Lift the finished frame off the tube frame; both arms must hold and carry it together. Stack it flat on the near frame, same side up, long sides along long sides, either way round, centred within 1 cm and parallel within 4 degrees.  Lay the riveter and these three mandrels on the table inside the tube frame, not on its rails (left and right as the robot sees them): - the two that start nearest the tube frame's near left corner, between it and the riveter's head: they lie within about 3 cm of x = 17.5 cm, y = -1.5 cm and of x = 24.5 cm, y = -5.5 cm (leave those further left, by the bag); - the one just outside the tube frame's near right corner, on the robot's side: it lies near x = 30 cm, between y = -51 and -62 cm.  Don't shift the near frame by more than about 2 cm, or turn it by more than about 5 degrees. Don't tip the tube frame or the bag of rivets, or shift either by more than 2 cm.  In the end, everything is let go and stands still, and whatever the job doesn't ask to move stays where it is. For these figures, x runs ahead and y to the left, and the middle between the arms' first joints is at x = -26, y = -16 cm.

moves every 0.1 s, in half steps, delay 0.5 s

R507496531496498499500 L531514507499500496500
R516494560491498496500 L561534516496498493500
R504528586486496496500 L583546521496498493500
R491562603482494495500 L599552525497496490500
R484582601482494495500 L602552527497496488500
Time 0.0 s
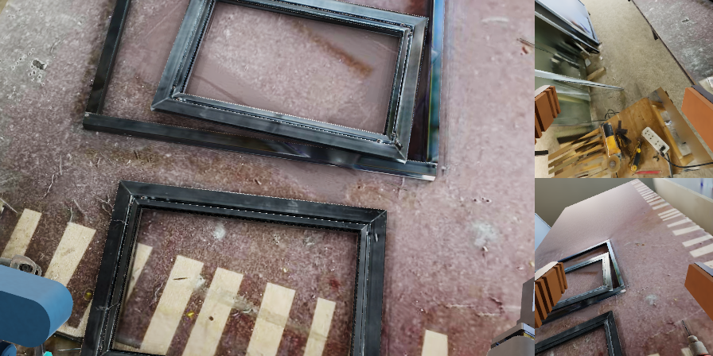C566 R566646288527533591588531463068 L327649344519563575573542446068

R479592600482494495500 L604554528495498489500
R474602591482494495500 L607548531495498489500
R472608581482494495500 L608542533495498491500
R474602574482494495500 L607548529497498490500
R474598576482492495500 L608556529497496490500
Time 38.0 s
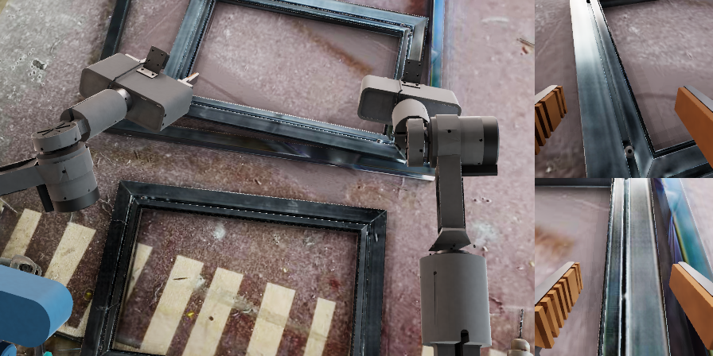C566 R556729395516570570598500478050 L466727402539558571588499452060

R506502498 L493504504
R505502496 L493504504
R505502496 L493504504
R506502498 L495504504
R506502498 L495504504
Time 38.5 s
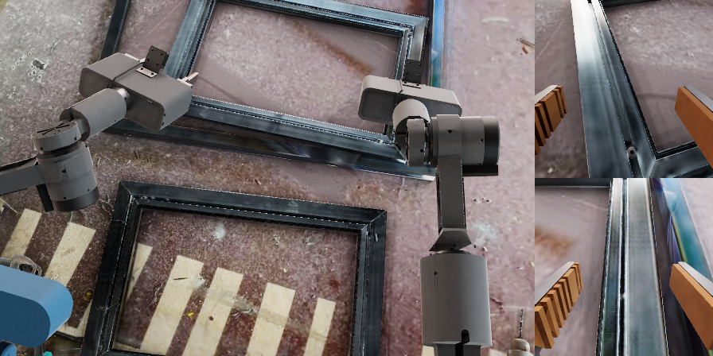C566 R556729395516570570598500478050 L465727402539558571588499452060

R503502497 L495504504
R506502498 L493504504
R506502498 L493504504
R506502498 L495504504
R506502498 L495504504
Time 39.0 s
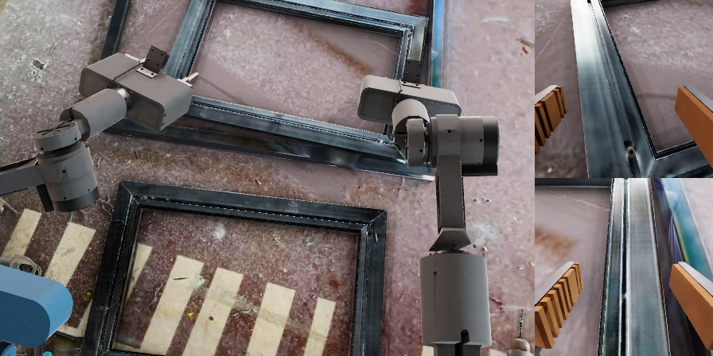C566 R556729395516570570598500478050 L466727402539558571588499452060

R505502496 L493504504
R505502496 L493504504
R506502498 L495504504
R506502498 L495504504
R503502497 L495504504
R505502496 L492504502
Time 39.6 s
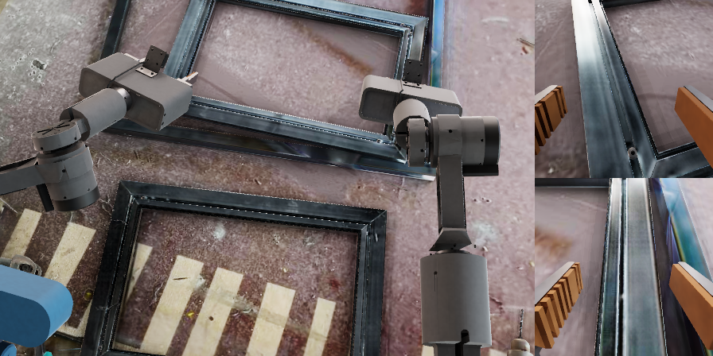C566 R556729395516570570598500478050 L465727402539558571588499452060

R506502498 L492504502
R506502498 L495504504
R506502498 L495504504
R506502498 L495504504
R505502496 L495504504
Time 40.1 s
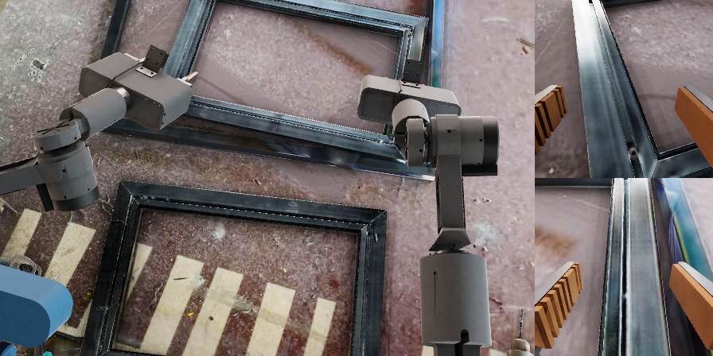C566 R556729395515570570598500478050 L466727402539558571588499452060

R505502496 L493504504
R506502498 L493504504
R506502498 L495504504
R506502498 L495504504
R506502498 L493504504
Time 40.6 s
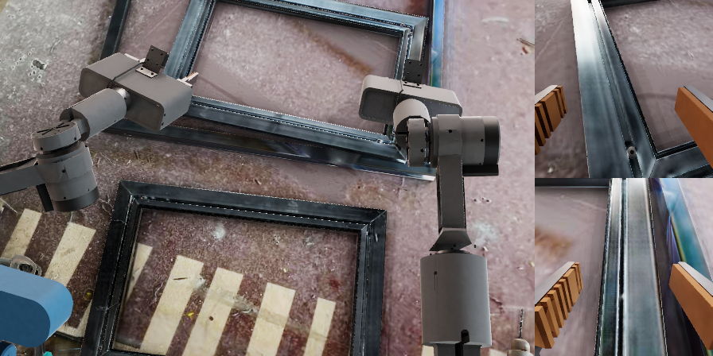C566 R556729395516570570598500478050 L465727402539558571588499452060

R505502496 L493504504
R505502496 L495504504
R506502498 L495504504
R506502498 L495504504
R506502498 L495504504
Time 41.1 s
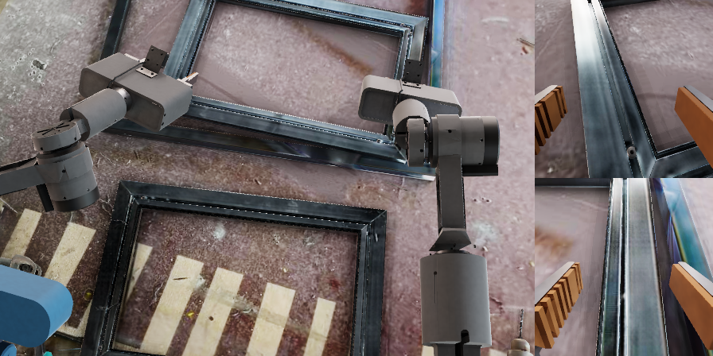C566 R556729395516570570598500478050 L465727402539558571588499452060

R506502498 L495504504
R505502496 L493504504
R505502496 L493504504
R506502498 L495504504
R506502498 L495504504
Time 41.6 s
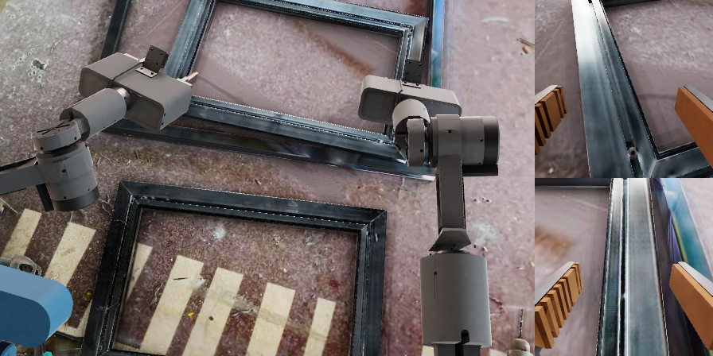C566 R556729395516570570598500478050 L465727402539558571588499452060

R504502499 L492504502
R504502499 L492506502
R505502496 L495506504
R505502496 L495504504
R506502498 L495504504
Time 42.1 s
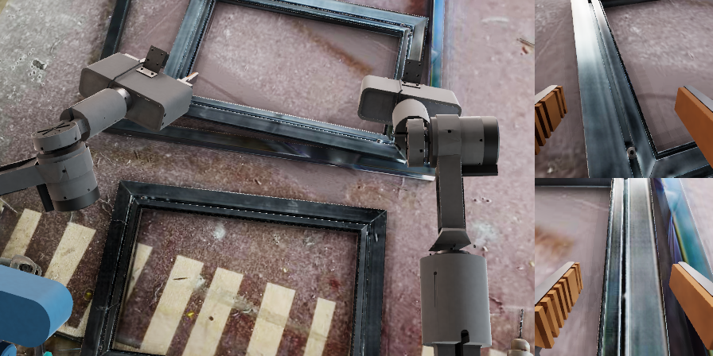C566 R556729395516570570598500478050 L465727402539558571588499452060

R506502498 L493504504
R506502498 L493504504
R505502496 L493504504
R505500496 L495504504
R506502498 L495504504
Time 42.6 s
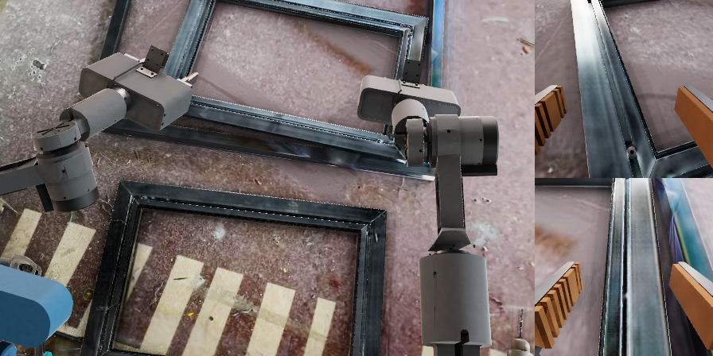C566 R556729395516570570598500478050 L465727402539558571588499452060

R506502498 L495504504
R503502497 L493504504
R506502498 L493504504
R506502498 L495504504
R503502497 L495504504
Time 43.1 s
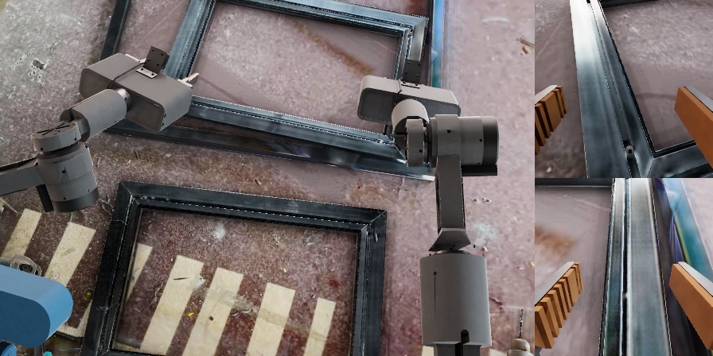C566 R556729395515570570598500478050 L466727402539558571588499452060

R505502496 L495504504
R506502498 L493504504
R506502498 L493504504
R506502498 L493504504
R506502498 L495504504
R505502496 L495504504
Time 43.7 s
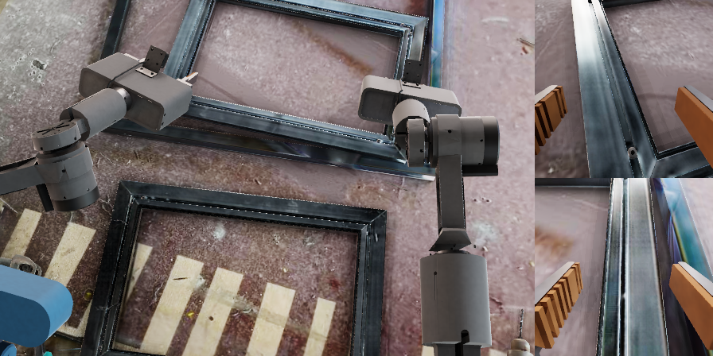C566 R556729395516570570598500478050 L465727402539558571588499452060

R503502497 L495504504
R506502498 L495504504
R506502498 L493504504
R506502498 L493504504
R505502496 L493504504
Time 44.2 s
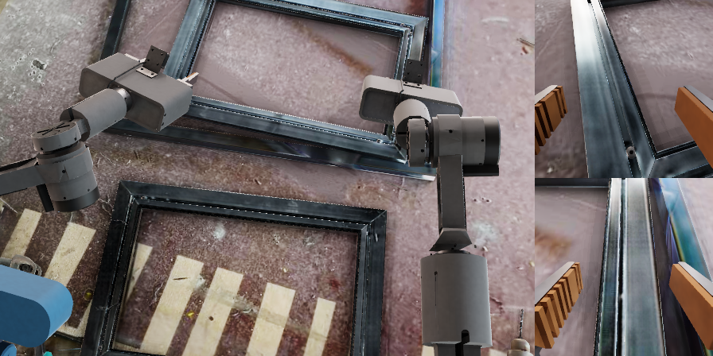C566 R556729395516570570598500478050 L465727402539558571588499452060

R505502496 L495504504
R506502498 L494504502
R506502498 L494504502
R506502498 L495504504
R506502498 L495504504
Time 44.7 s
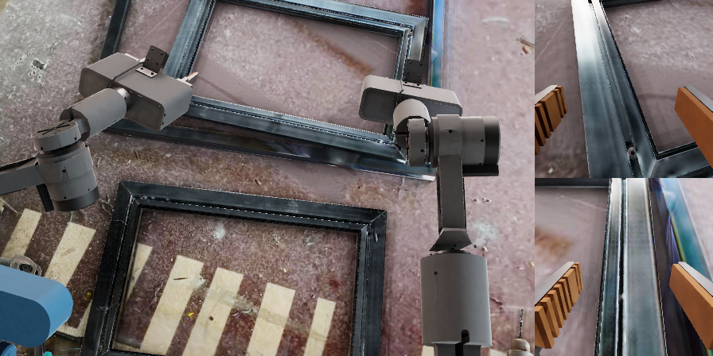C566 R556729395516570570598500478050 L465727402539558571588499452060

R505502496 L493504504
R503502497 L493504504
R506502498 L495504504
R506502498 L495504504
R505502496 L495504504
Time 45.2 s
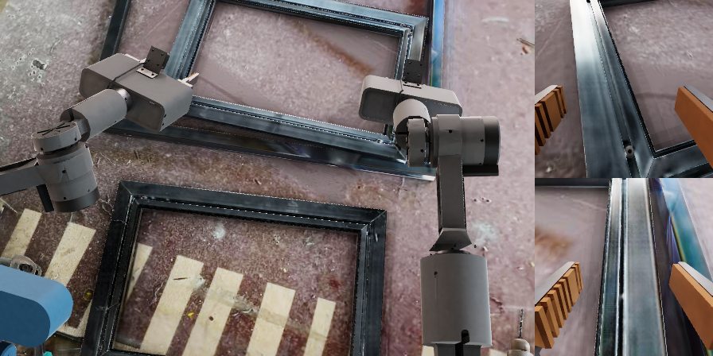C566 R556729395516570570598500478050 L466727402539558571588499452060

R505502496 L493504504
R506502498 L493504504
R506502498 L493504504
R504502499 L495504504
R506502498 L495504504
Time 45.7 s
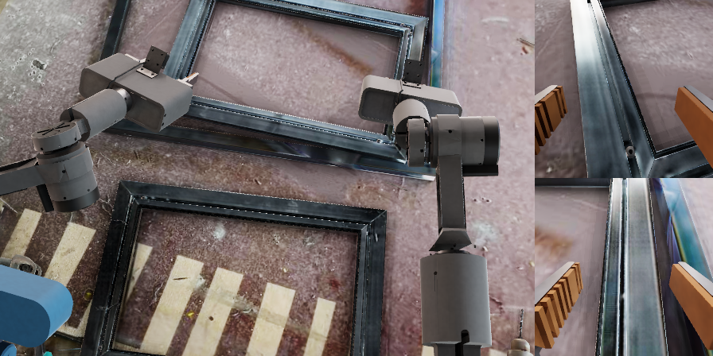C566 R556729395516570570598500478050 L466727402539558571588499452060

R505502496 L495504504
R505502496 L495504504
R506502498 L495504504
R506502498 L493504504
R505502496 L492506502
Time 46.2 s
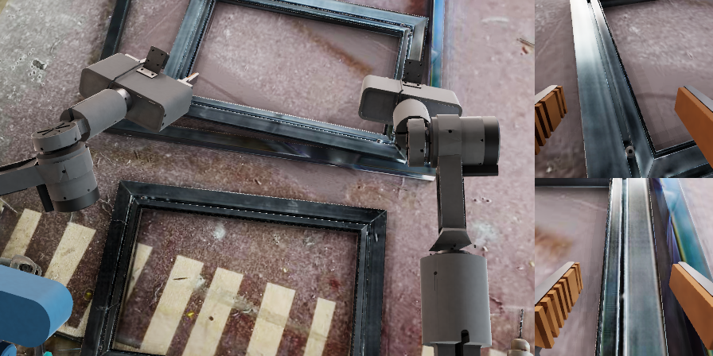C566 R556729395516570570598500478050 L466727402539558571588499452060

R505502496 L493506504
R506502498 L495504504
R506502498 L495504504
R504502499 L493504504
R506502498 L495504504
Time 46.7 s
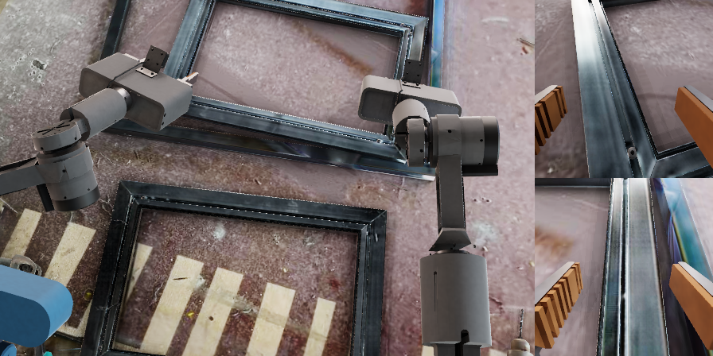C566 R556729395516570570598500478050 L466727402539558571588499452060

R505502496 L495504504
R505502496 L495504504
R506502498 L493504504
R506502498 L494504502
R506502498 L493504504
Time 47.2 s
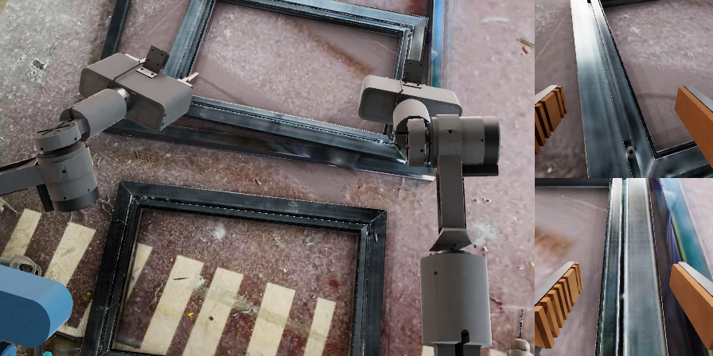C566 R556729395516570570598500478050 L466727402539558571588499452060

R505502496 L493504504
R505502496 L495504504
R506502498 L495504504
R506502498 L495504504
R506502498 L493504504
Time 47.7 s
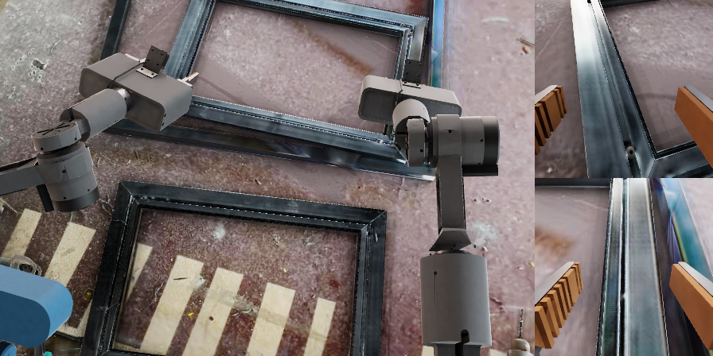C566 R556729395516570570598500478050 L466727402539558571588499452060

R506502498 L493504504
R505502496 L495504504
R505502496 L495504504
R506502498 L493504504
R506502498 L493504504
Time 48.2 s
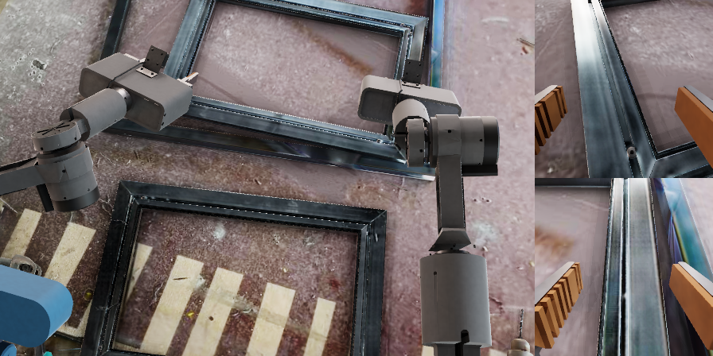C566 R556729395516570570598500478050 L465727402539558571588499452060

R506502498 L495504504
R506502498 L495504504
R503502497 L494504502
R503502497 L495504504
R506502498 L495504504
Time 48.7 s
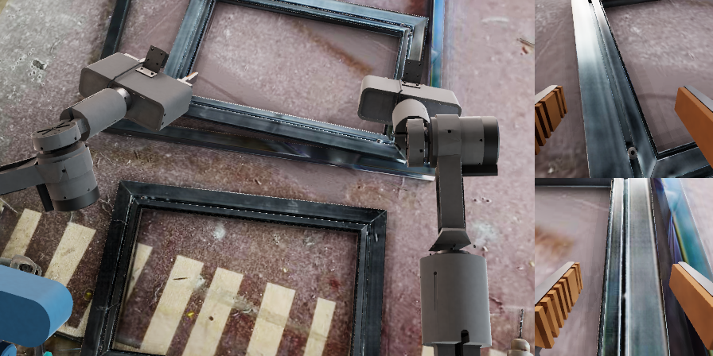C566 R556729395516570570598500478050 L465727402539558571588499452060

R506502498 L494504502
R505502496 L493504504
R505502496 L493504504
R506502498 L495504504
R506502498 L495504504
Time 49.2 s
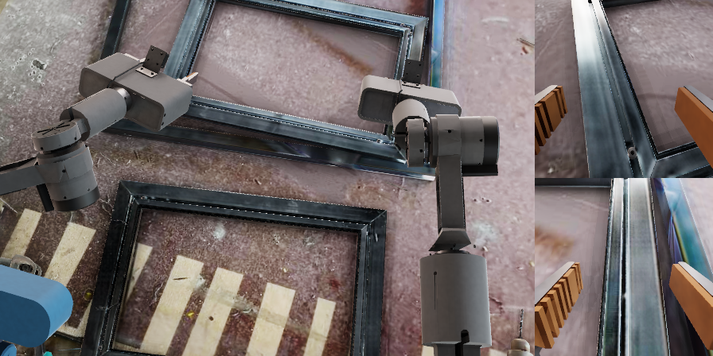C566 R556729395516570570598500478050 L465727402539558571588499452060

R506502498 L495504504
R506502498 L493504504
R505502496 L493504504
R503502497 L493504504
R506502498 L495504504
